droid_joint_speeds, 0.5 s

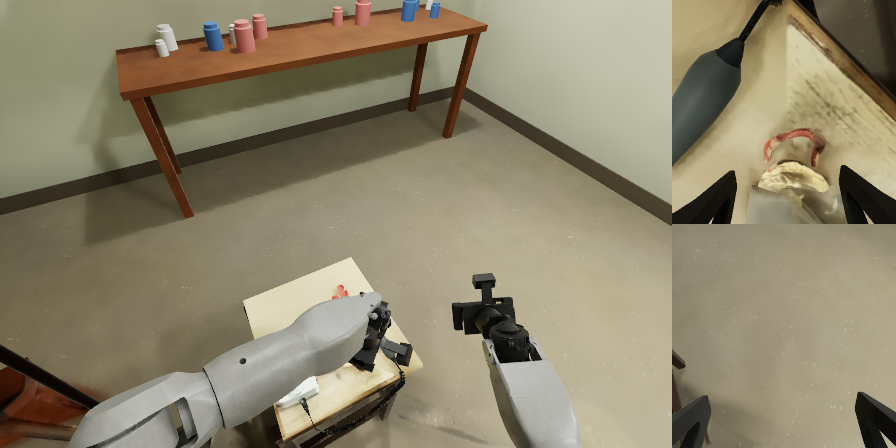R joints 7 -9 1 97 1 -39 -1, 589 -286 116, 78 -9 -62, 2 -99 16, 89. L joints 36 22 -70 -81 -42 32 76, 492 -7 43, 0 1 -100, -92 39 0, 65. Torso joints -415. Base. Camera 159 58 859, 69 1 -72, 1 -100 0

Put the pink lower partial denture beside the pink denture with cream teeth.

[0.00, 0.00, 0.00, 0.00, 0.00, 0.00, 0.00, 0.01, -0.04, -0.03, 0.00, 0.10, 0.00, -0.06, -0.10, 0.28, 0.000, 0.000, 0.000, 0.000]
